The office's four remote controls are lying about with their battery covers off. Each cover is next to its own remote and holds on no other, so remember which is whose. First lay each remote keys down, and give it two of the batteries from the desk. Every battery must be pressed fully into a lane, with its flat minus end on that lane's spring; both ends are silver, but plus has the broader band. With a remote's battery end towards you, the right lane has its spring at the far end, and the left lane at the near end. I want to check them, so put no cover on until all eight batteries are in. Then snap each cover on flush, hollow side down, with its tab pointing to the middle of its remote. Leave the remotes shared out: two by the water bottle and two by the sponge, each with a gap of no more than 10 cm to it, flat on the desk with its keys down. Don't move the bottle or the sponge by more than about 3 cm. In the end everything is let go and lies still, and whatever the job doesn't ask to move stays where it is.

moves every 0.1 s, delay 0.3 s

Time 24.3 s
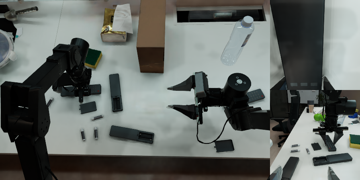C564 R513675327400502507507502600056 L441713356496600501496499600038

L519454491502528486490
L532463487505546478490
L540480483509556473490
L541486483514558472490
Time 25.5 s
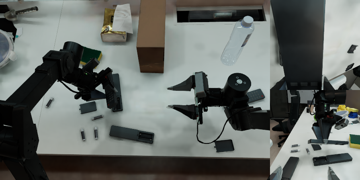C564 R513675327400502507507502600056 L473694343568573500573432509038

L542478490556529468490
L541477490558526468490
L540475490560520469490
L539474490561516469490
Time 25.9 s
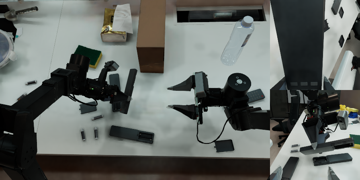C564 R513675327400502507507502600056 L488689337590543499535427441038

L532476492553510473490
L525478493544506478490
L513482495527503486490
L505488498513501493490
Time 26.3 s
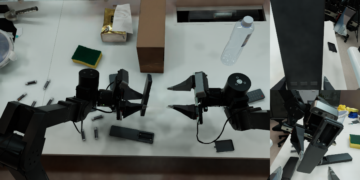C564 R513675327400502507507502600056 L502684332600509497500475403038

L501493500505500498490
L500497500
L499498501
L500497500
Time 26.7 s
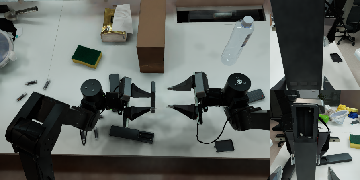C564 R513675327400502507507502600056 L506679330600497495495497400038

L500497500
L500498500
hold
hold
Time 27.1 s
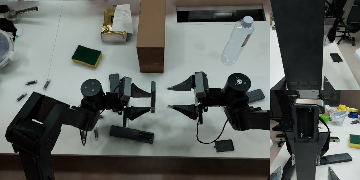C564 R513675327400502507507502600056 L506679330600497495495497400038

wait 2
R487501500
R474502500
R467502501
R469503503
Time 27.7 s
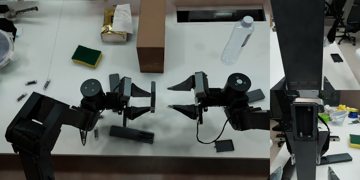C564 R512675327400502506506502600056 L506679330600497495495498400038

R480502504
R489502504
R496501503499502500472
R498501502499501500472
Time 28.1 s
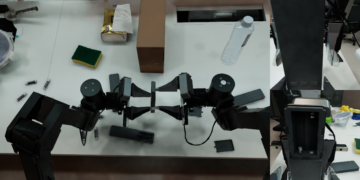C564 R501675327400502505506501600056 L506679330600497495495498400038

R499501502499501500483 L500500500500500500507
R500501502499501500491
R500502502499501500491 L500500500499500500519
R500502502499501500491 L500499500499500500519
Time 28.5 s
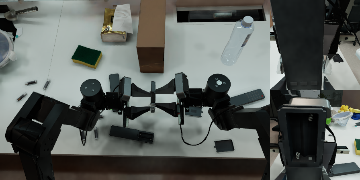C564 R500675327400502506506502600038 L506679330600497496496498400038

R512508501499501490490 L479501501498500502480
R524514500498501480490 L458503502497500505469
R516529497495501460490 L443508507493498513479
R505528495496500469490 L460508502493499511500
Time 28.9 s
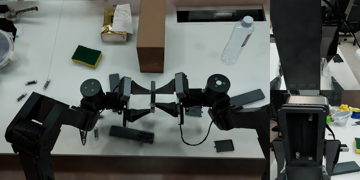C564 R500676327400505507507504600038 L504678330600497495495498400045

R498538487494499459490 L459513501490499515500
R499526492496499473490 L469512496492501511500
R497530492496501461490 L451510497489498516500
R496539493493503450490 L438512499487496521500
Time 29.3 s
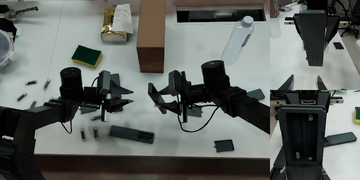C564 R504685328411546507511506599038 L487680335599511498499493400024

R493544491494505439490 L427514501485494526500
R498546489493507436490 L427515498485494526500
R505544491495507448490 L428513499485493525500
R509541492496506461490 L428512501485491525500
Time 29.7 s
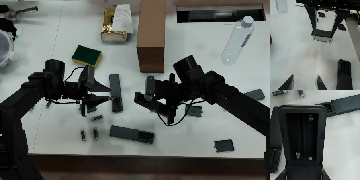C564 R500697327451587505515503599038 L465683339593536503510484402024

R510527495497504479490 L428512502486489524500
R508516497499503491490 L428512502487488524500
R504505498 L427512503488486523500
R503503498 L427511503488485523500
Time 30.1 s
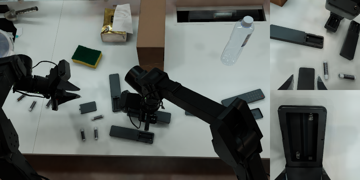C564 R500712325501600501521498598038 L437687344576565508528480406024

R502502498 L427511503490484523500
R502502497 L428511503491484522500
R502501497 L429512505494483522500
R502502497 L430513505495483521500
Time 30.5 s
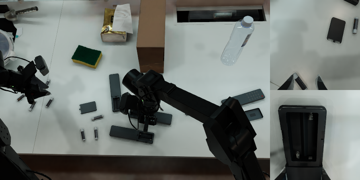C564 R501713325502600502522497598038 L409691349550586514550485415024

R502502497 L451521503496488515500
R502501498 L472528500497492508500
R502501498 L491521498497496502500
R502501498 L498510497
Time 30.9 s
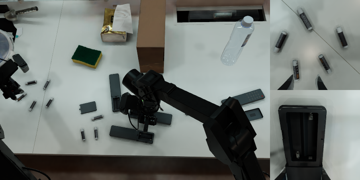C564 R501713325502600502522497598038 L383696353522596518568498427024

R502501498 L500503496
R501501498 L500502496
R501501498 L501502496
R501501499 L501502495
